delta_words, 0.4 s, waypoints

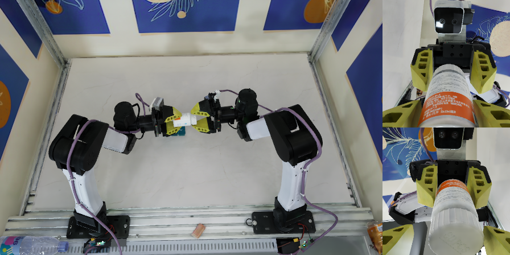R -3 790 496, -99 0 -12, 2 99 -16, 60. L -53 798 497, 99 1 12, -1 -98 19, 43. Camera 956, -1 86 50, 100 2 0

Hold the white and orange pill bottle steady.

R right 1 down 6 away 4 tipnear 2 tipright 1 open 1 L up 1 away 1 tipaway 0 close 43
